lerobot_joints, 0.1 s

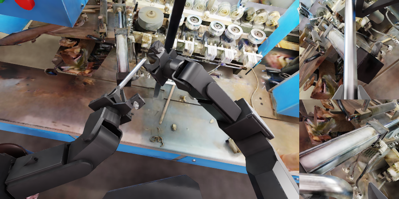R joints -59 21 45 -95 -41 0 57, 575 -10 342, 73 55 -41, 67 -69 27, 39. L joints 77 -43 -87 125 25 29 -60, 473 97 341, 90 -30 -31, -43 -57 -70, 14. Camera 230 88 766, 42 -16 -89, -18 -98 9
{"right_j1.pos": -58.8, "right_j2.pos": 20.6, "right_j3.pos": 45.2, "right_j4.pos": -95.0, "right_j5.pos": -40.5, "right_j6.pos": -0.3, "right_j7.pos": 57.4, "right_grip.pos": 39, "left_j1.pos": 77.2, "left_j2.pos": -43.3, "left_j3.pos": -86.9, "left_j4.pos": 124.9, "left_j5.pos": 25.1, "left_j6.pos": 28.9, "left_j7.pos": -59.9, "left_grip.pos": 14}

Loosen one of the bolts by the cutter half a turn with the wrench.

{"right_j1.pos": -58.1, "right_j2.pos": 22.8, "right_j3.pos": 44.0, "right_j4.pos": -99.3, "right_j5.pos": -42.0, "right_j6.pos": -0.7, "right_j7.pos": 59.7, "right_grip.pos": 40, "left_j1.pos": 77.1, "left_j2.pos": -43.3, "left_j3.pos": -86.9, "left_j4.pos": 125.0, "left_j5.pos": 24.7, "left_j6.pos": 29.1, "left_j7.pos": -59.7, "left_grip.pos": 0}
